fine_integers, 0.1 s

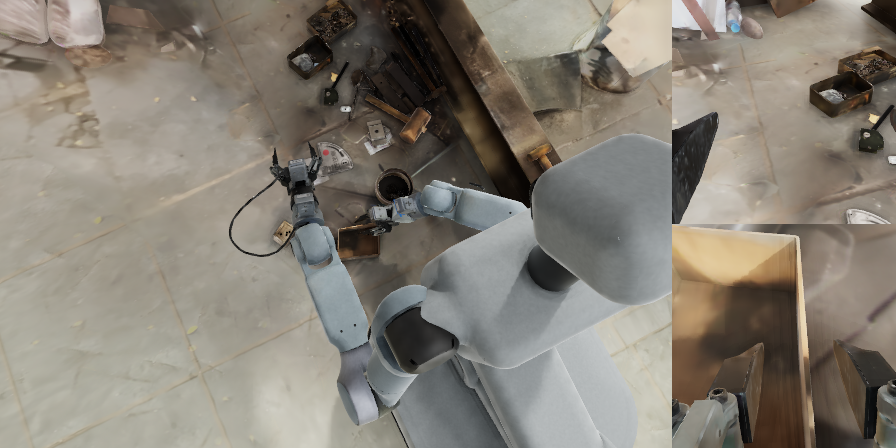R 303 132 32, 19 72 -67, 96 -26 0, 39. L 522 232 343, 94 -21 -28, -23 -97 -4, 86. Camera 63 314 1439, 20 -8 -98, -44 -90 -1
30301,13169,3211,-19779,-15103,-8802,3884,52177,23174,34290,24059,-3151,18159,8613

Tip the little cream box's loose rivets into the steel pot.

30340,12895,4472,-19784,-15107,-8786,4365,49128,26238,29380,24109,-4878,16899,8524
